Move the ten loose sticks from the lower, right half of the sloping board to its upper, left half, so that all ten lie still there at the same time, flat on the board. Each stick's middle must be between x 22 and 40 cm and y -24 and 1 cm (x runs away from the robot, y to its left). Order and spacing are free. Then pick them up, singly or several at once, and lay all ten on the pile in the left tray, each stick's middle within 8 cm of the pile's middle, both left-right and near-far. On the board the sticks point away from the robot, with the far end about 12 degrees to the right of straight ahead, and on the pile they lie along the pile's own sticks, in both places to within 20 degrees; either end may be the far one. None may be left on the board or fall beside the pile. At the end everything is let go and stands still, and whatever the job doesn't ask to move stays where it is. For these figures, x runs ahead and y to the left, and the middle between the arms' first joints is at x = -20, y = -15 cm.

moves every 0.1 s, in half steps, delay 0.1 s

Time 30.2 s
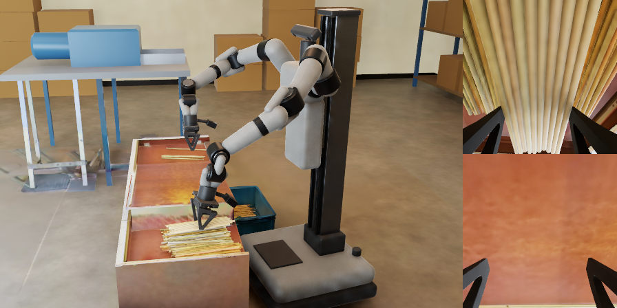C520 R457673747503599488514488402089e506588810 L472694615476597491532499405060e545595640

L495516502
L495512502
L496510501
L494510500
L494510500
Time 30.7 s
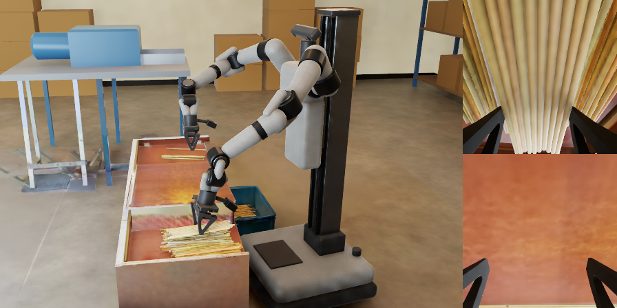C520 R457673747503599488514488402089e506588810 L472698615476597491532499405060e544598641

L496508501
L496504501
L496498501
L494496500
L496496499
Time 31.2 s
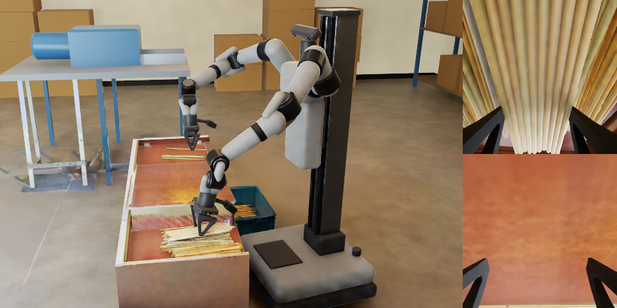C520 R457673747503599488514488402089e506588810 L472700615475597491532499405060e543599642

L496498499
L496498499
L496498499
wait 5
L501504498
L503510499
L501512503
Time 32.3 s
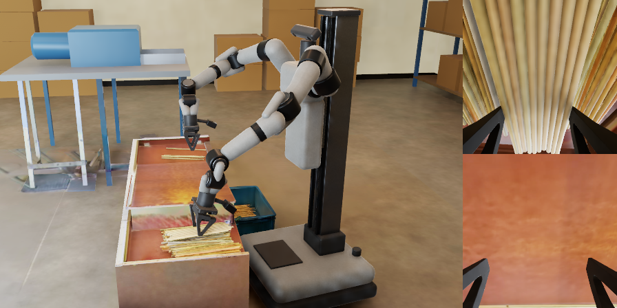C520 R457673747503599488514488402089e506588810 L471700615475596491532499405060e543599642

L501512504
L499512504
L499510502
L501512503
L501512503
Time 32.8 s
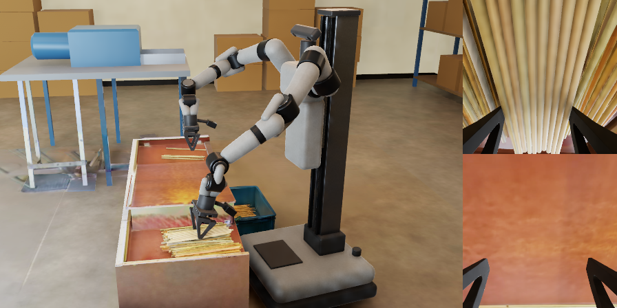C520 R457673747503599488514488402089e506588810 L471702615475596490532499405060e542601643

L502514505
L502514507
L502516507
L500500500500500500500
L500500500
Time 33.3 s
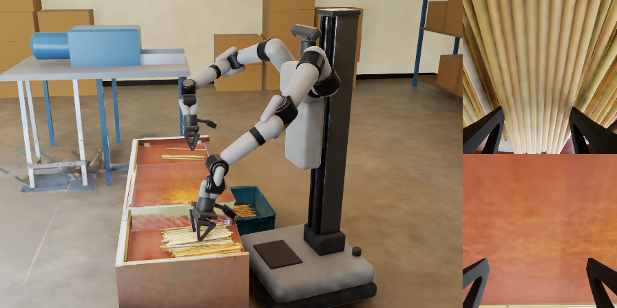C520 R457673747503599488514488402089e506588810 L471704614475596490532499405060e541602644

hold
hold
hold
L501500498500500500514
L501498498500500500511
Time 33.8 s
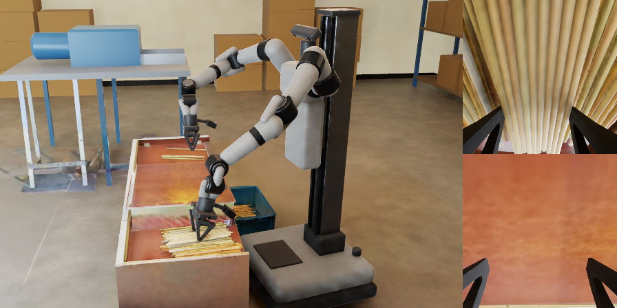C520 R457673747503599488514488402089e506588810 L471704614474596490532499405061e541602644

L501500498500500500507
hold
hold
hold
L504480501
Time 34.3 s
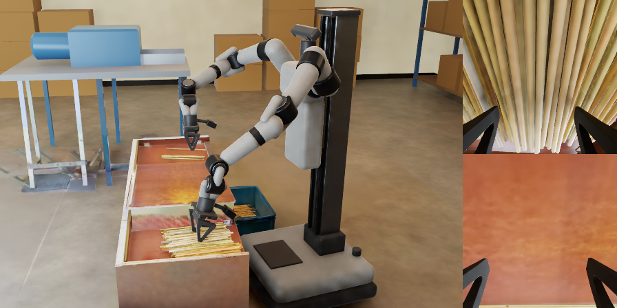C520 R457673747503599488514488402089e506588810 L471704614474596490532499405069e542602643

L506460502
L515430499498500499521
L524408492496498501521
L544404497496498499513
L558410500
